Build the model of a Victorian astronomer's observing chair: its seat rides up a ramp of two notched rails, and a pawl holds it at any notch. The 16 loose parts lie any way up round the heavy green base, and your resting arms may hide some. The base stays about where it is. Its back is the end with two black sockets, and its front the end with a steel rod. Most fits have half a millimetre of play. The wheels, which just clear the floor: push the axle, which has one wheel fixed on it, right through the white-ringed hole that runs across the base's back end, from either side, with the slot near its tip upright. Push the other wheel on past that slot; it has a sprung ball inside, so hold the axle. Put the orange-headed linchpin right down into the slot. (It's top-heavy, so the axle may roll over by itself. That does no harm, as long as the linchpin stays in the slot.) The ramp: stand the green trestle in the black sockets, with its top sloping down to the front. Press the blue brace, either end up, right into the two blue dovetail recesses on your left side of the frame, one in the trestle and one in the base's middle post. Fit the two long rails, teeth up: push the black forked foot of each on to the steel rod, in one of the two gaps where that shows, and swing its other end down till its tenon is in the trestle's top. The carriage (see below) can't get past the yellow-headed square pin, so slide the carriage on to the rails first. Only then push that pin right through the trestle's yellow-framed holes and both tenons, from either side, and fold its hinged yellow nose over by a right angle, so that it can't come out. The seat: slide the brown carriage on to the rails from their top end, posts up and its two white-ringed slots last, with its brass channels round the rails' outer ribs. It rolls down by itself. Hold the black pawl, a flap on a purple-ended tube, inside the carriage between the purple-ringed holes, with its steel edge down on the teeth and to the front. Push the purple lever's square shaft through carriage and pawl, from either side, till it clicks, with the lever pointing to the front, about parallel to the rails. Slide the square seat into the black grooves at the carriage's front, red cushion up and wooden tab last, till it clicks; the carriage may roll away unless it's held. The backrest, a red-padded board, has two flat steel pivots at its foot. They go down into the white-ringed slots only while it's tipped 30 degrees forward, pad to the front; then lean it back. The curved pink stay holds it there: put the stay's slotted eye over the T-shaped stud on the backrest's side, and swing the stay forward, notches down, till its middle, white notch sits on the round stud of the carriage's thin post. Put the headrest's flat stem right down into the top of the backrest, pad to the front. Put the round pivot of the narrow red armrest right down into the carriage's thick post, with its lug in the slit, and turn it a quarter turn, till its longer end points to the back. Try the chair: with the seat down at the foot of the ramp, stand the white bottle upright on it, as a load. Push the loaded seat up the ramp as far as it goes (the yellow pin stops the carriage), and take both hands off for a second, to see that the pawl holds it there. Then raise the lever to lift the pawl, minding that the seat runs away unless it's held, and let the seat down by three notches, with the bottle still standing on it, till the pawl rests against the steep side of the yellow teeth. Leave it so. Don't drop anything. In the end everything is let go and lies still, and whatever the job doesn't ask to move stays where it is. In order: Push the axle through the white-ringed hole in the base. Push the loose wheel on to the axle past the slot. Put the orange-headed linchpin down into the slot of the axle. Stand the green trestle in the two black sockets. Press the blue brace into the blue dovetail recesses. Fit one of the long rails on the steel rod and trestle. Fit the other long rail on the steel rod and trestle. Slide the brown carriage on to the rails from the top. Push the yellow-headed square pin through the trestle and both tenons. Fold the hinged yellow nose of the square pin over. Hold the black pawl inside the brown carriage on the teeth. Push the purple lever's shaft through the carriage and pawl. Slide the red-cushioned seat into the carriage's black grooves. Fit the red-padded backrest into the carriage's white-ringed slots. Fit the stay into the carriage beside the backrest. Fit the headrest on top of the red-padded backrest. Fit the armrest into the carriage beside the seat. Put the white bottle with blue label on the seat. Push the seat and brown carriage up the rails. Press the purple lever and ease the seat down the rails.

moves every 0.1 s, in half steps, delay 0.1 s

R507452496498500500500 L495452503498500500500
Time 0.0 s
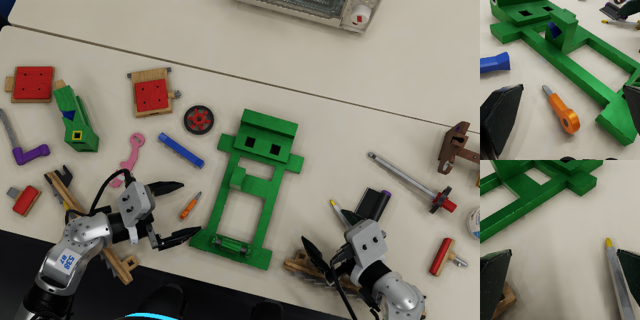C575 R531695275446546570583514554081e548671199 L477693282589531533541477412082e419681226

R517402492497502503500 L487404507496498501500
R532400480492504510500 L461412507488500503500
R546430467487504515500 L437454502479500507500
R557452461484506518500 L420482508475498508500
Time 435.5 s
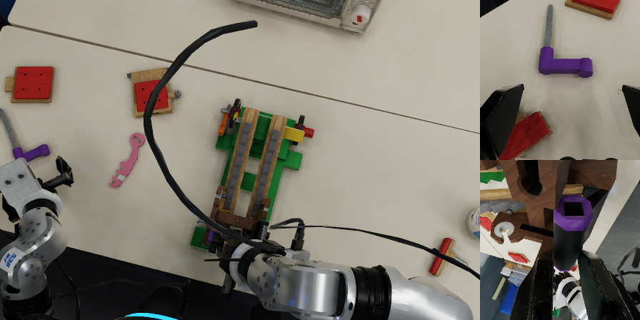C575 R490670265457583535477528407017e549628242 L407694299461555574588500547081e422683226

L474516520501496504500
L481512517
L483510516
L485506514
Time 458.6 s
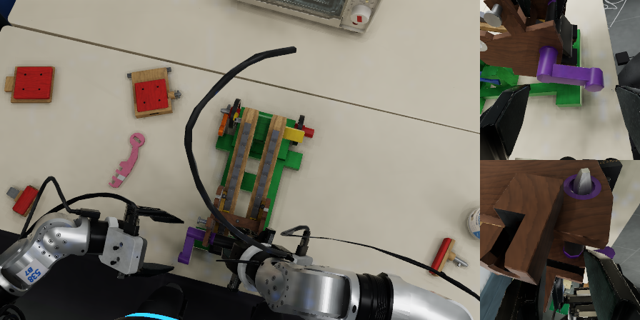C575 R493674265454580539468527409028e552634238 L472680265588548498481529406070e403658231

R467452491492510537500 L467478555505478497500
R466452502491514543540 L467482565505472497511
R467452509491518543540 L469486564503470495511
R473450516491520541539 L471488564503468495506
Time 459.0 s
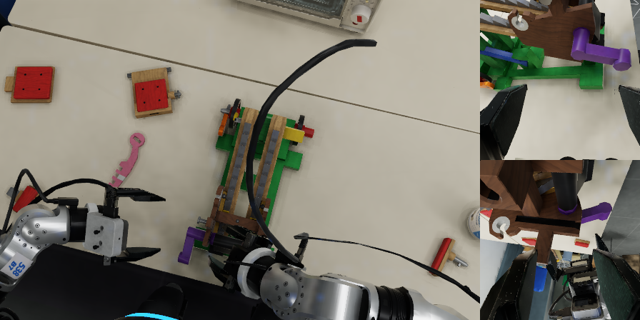C575 R488666265441570540457514411061e555632234 L467678274587547511495533406080e402657229

R478450519491522541520 L471488564503468495500
R485450524491524541508e506516492 L469488564503468495500
R487450525491524541500e505518493 L467488565503468495500
R494448528490524539500 L465488561503470495500
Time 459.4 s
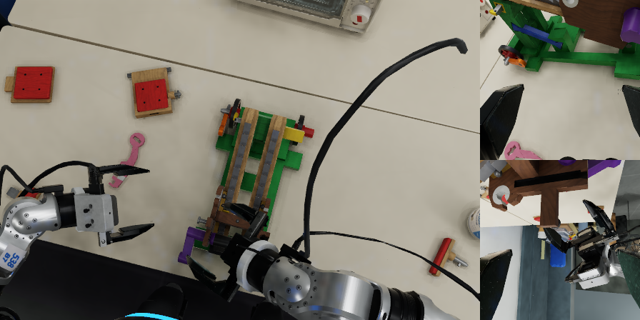C575 R485659268432558546443498418081e556634232 L462676285585545528512534407081e403658230

R499448531490526539500 L464488559503470495500
R506450534488526538500 L462488560503468493500
R509452533488526538500 L462488558503468493500
R516454533488528538500 L459488556503468493500
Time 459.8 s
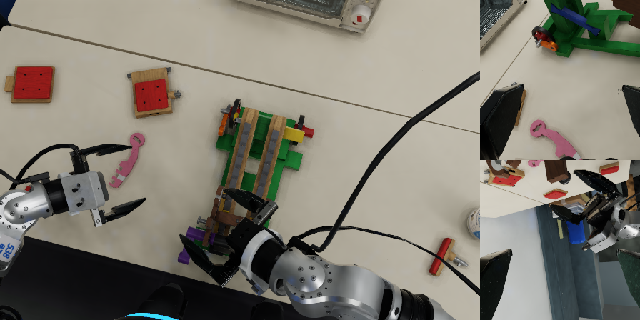C575 R485651274429546553433480428081e557635229 L456676294580543543529535411081e403659231

R520454534488528538500 L459488554503468493500
R524456534488528536500 L457488553503468493500
R528458535488530536500 L454488551503470493500
R534462533486530536500 L452488550500470492500
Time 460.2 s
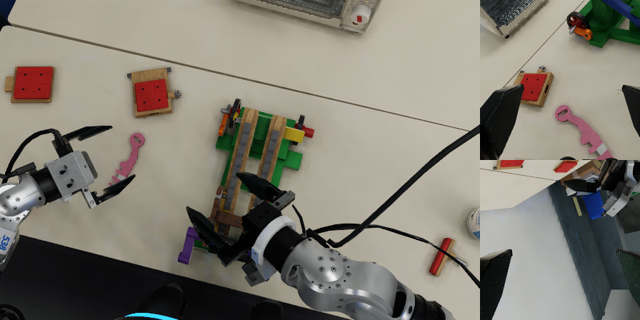C575 R490644280431536563428461443081e558635226 L449675302572540557545534418081e404660232

R539464534486530536500 L451488548500468492500
R542466533485530534500 L451490546500468492500
R544468533485530534500 L450490544500468492500
R548472532485530534500 L448490541500470492500
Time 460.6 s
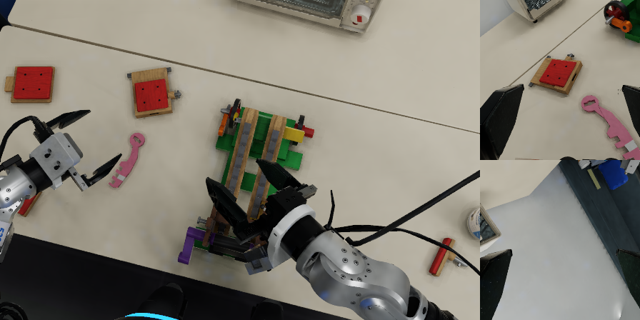C575 R497639286437529572429442461081e559635223 L441675310562538568561532427081e404661233

R550476530485528534500 L447492539500470492500
R553480527483528535500 L447492537500470492500
R555482525483528535500 L449492536500470492500
R557484524483528535500e503504485 L448494532498470490500
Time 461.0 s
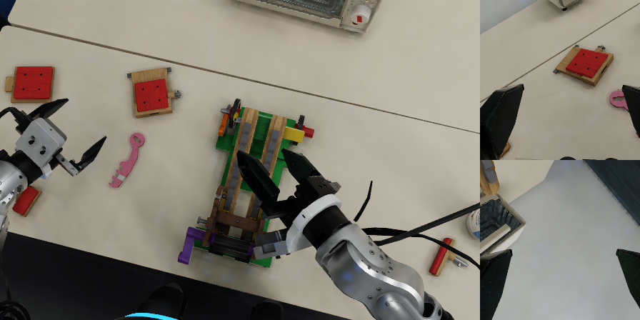C575 R506637291446526580436426480081e560635220 L433675316551537578574528438081e405662234

R558486522483528533500e503504487 L445496531498470490500
R560488519483528533500 L445500529498470490500
R559490515483528533500 L447500526498470490500
R560496513481528533500 L448502524496470491500
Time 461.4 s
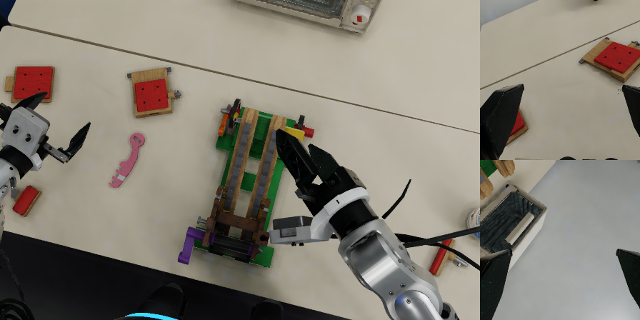C575 R516636294455526586449414500081e560635217 L424677320539537585584523451081e406663236

R560500511481528533500 L448502522495470489500
R561504507481528533500 L449504520495470489500
R561504505481526533500 L451506517493472489500
R558504501481526533500 L452510515493472489500
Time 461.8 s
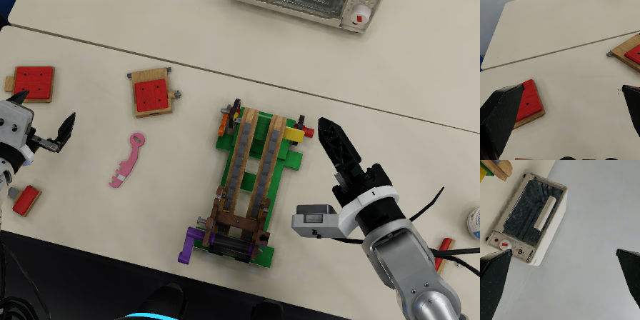C575 R527639296466531589466408519081e560633213 L416679323526539588593516466081e407664237

R555506500481524535500 L452512513493472489500e511512512
R554510496481524535500 L455516508493472487500
R554510494481524535500 L453514509492472490500
R551510491481522535500 L454516506490474492500
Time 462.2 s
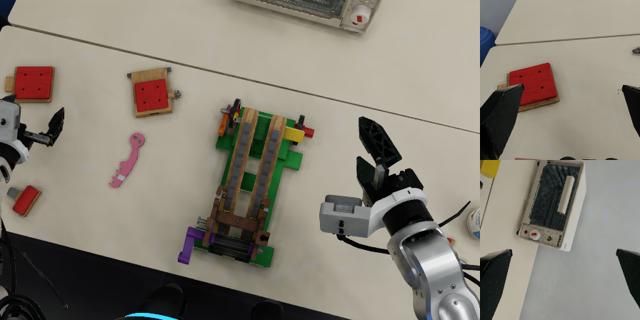C575 R538643295473538589489407536081e560630210 L409684324515542589598507480081e409666239

R549510489481522535500 L458520505490474490500
R546512486481522535500 L463524500490476490500
R542512484482520537500 L465526500489476488500
R537512483482520539500 L476516501492482492500
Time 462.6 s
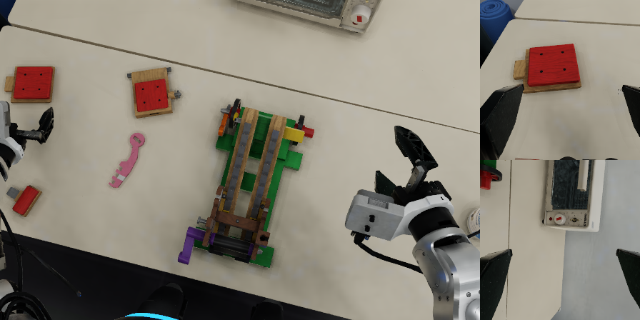C575 R547647292478546586512414549081e558625207 L402689324504549587600501495081e410667241

R535514482482518539500 L484506502494488493500
R534518478480518539500 L494498501497494497500
R533520474480518539500 L498494502
R531520473480518539500 L499488506
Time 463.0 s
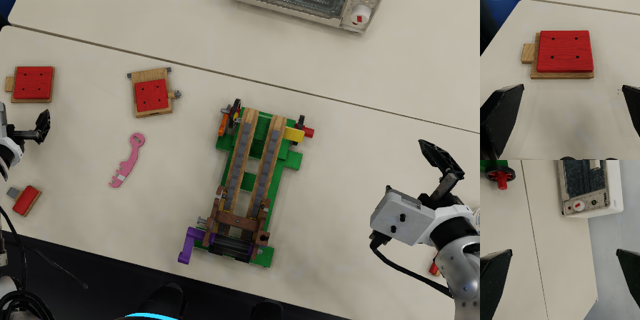C575 R553651288477552583536426556081e556621206 L400692323501552585600498500081e410667242

R528520471480518539500 L501488506
R525518468481518541500 L499488506
R523518466481518541500 L499490504
R521516465483516541500 L501490504
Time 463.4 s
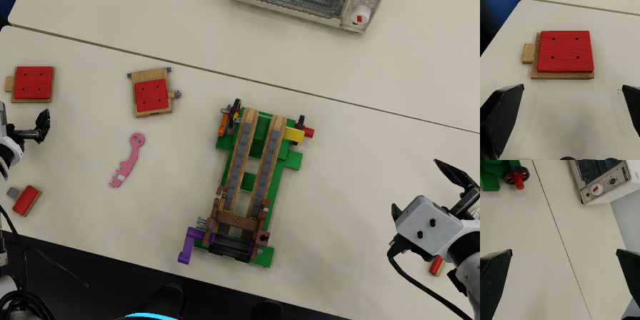C575 R557655282473556578557444561081e555618205 L400692324500552585600498501081e411667242

R519516465483516541500 L501488506
R516510464483514541500 L501488506
R512508464483514543500 L501488504
R511502465485514542500 L501488504
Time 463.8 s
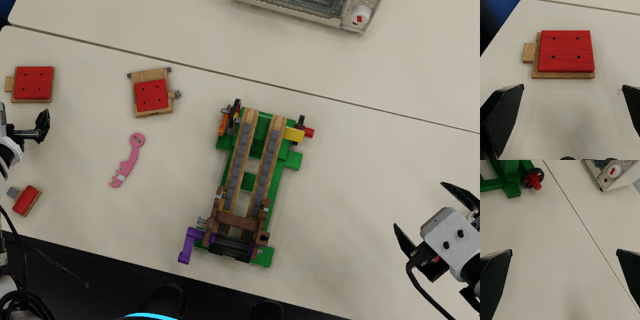C575 R559658276464558573572468561081e554617205 L400692324500552585600498501081e411667242

R508498463487514542500 L501488506
R506494462487512542500 L501488506
R504494462487512544500 L501488504
R502490463489510543500 L501488504
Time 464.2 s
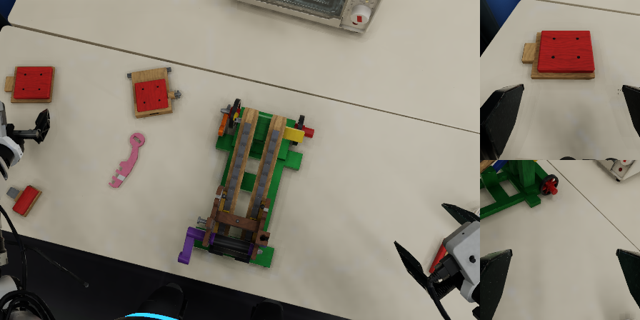C575 R559658269453554570581493559081e553616204 L400692324500552585600498501081e411667242

R502486463490510545500e499504486 L501488504
R500480463492510545500e498504482 L501488504
R499482459490510545500 L501488504
R498488455485508544500 L501490504
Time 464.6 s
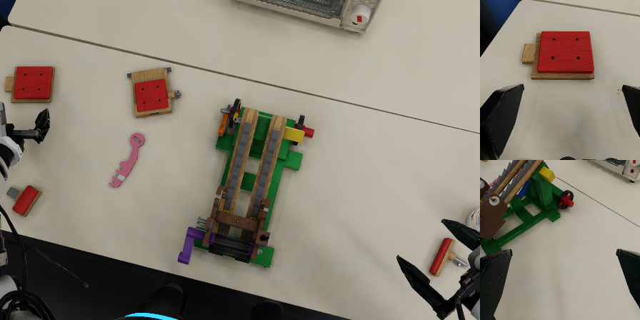C575 R557655263442544569581518556081e553617202 L400691324501552586600498501081e411667242

R498478466492506539500 L501492504
R500478473495506532500 L501494504
R503486477496506526500 L500494502
R505492478495506522500 L500496502
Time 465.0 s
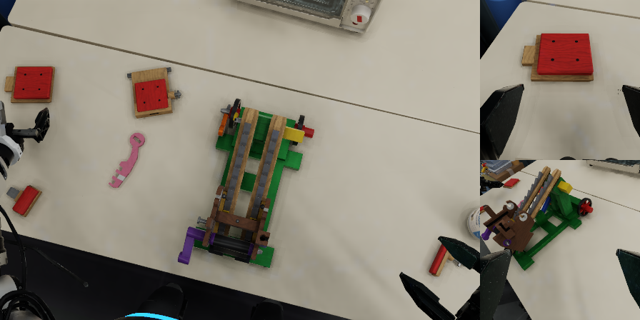C575 R555651258435533568576534555081e553617199 L400691324501551586600498501081e411667242

R504490481496506519500 L500496502
R504490483496506517500
R502490483496504517500 L498496502
R503490485498504517500
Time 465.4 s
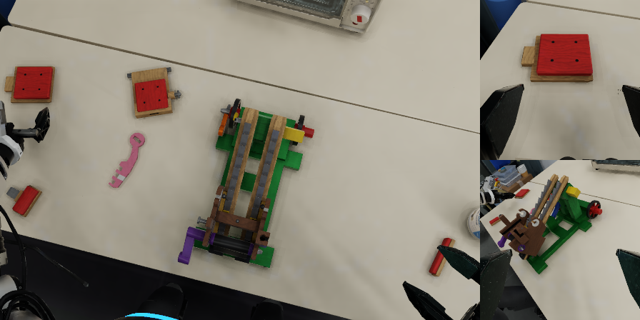C575 R555649256432528568572543554081e553618198 L401691324501551586600498500081e411667242

R504492489499504513500
R506496492499506506500
R507498496
R506496499
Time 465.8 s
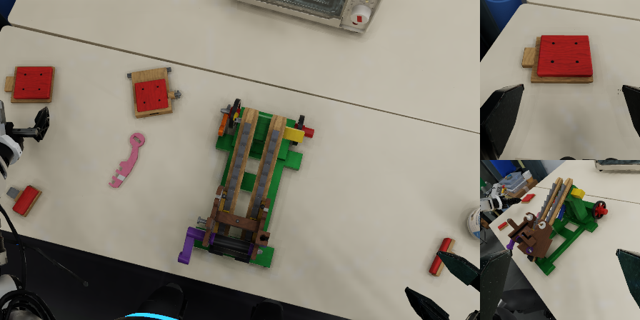C575 R555648255432526569571546553081e553619197 L400690324501551586600498501081e411667242

R504496499
R504496501
R504498501
R502498502
R504496501
R502496500
R502496500
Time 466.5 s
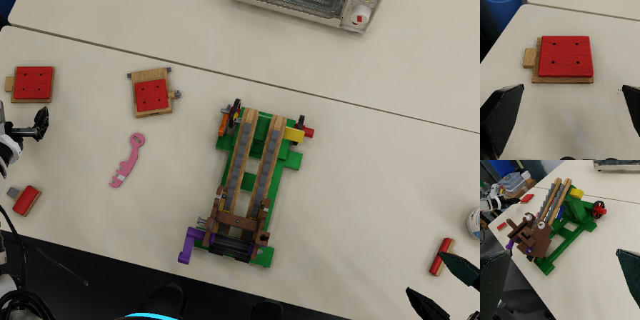C575 R555648255432526569571546553081e553619197 L400690324501551586600498501081e410667242

R502496500
R504496499
R504496501
hold
hold
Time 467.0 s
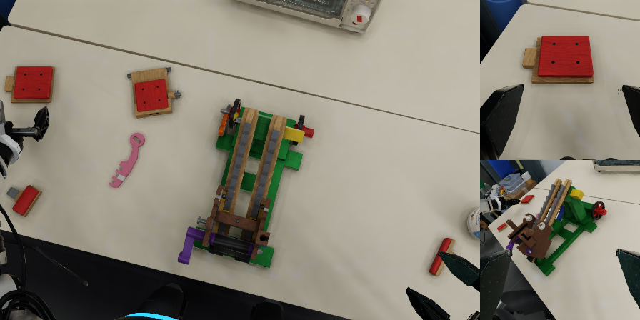C575 R555648255433525569571546553081e553619197 L400690324501551586600498501081e410667242

hold
hold
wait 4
L495516515
L492528528500498502500
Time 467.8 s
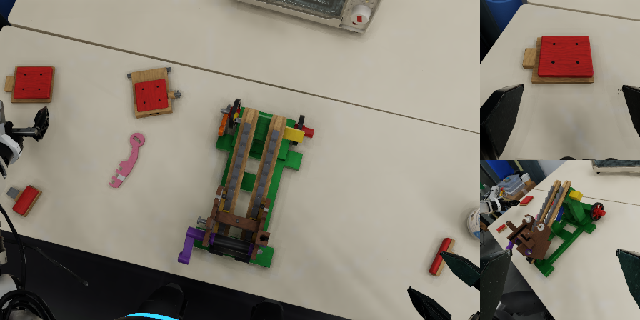C575 R556648255433525570572546552081e553619197 L400690325501551586600497500081e411667244

L489538531
L491542523497498505500
L494534520
L498528517
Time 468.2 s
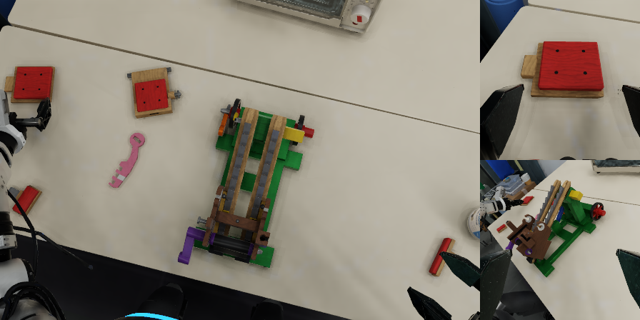C575 R556648255433525570572546552081e553619197 L399695331499549587600499502081e414666249

L499524513
L500522510
L502518508
L504518509
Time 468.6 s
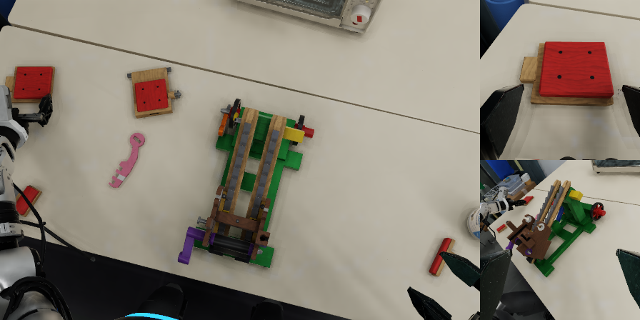C575 R556648255433525570572546552081e553619197 L398697333498550587600499503081e417665253

L505518511
L506518509
L505516503
L506512499
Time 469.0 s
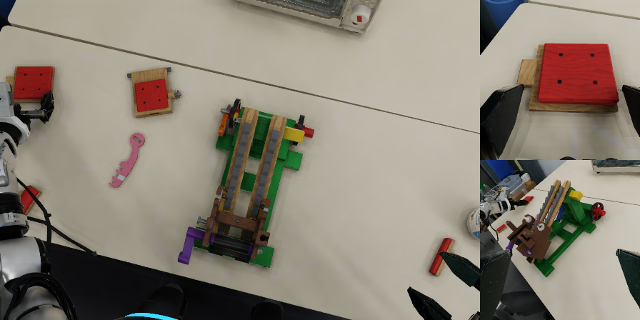C575 R556648255433525570572546552081e553619197 L398699335498550587600499503081e418664256

L508506500
L509504502
L509504502
L509504502
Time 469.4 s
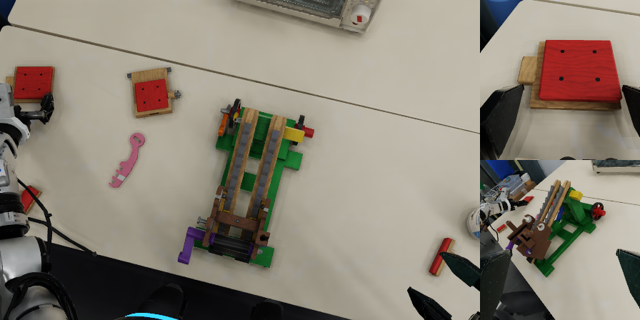C575 R556648255433525570572546552081e553619197 L398699335498550587600499503081e419664256

L509504502
L509504502
L506502501
L506502501
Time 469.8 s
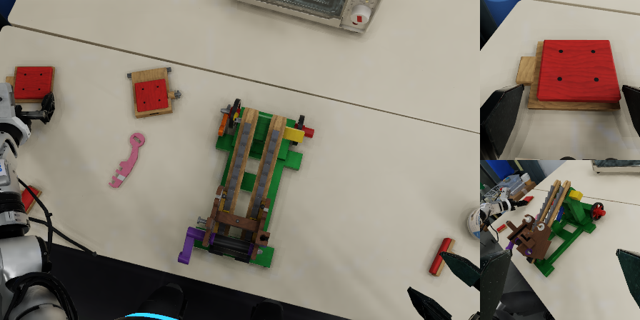C575 R556648255433525570572546552081e553619197 L398699335498550586600499503081e419664256

L506502501
L506504499
L506504499
L504504499
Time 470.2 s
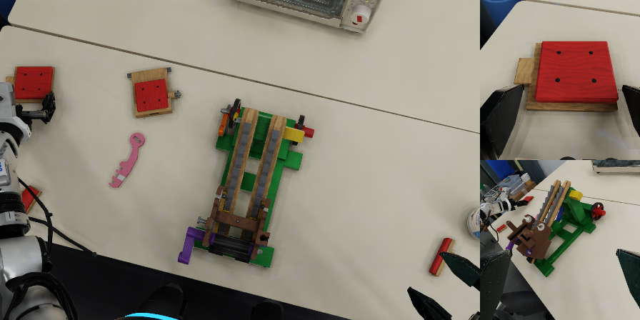C575 R556648255433525570572546552081e553619197 L398699335499550587600500502081e419664256

L502504500
L502504500
L502504500
L504502501
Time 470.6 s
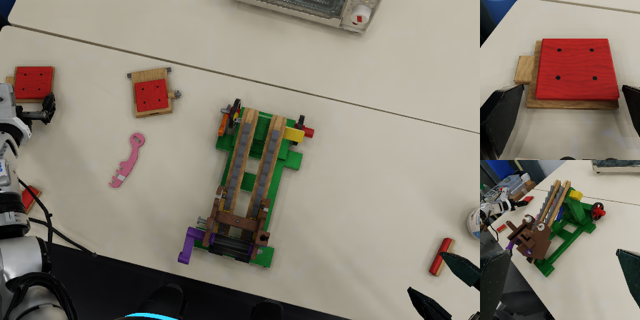C575 R556648255433525570572546552081e553619197 L398699335498551586600500502081e419664256

L504500501
L504500501
L504502501
L502504500
L502504500
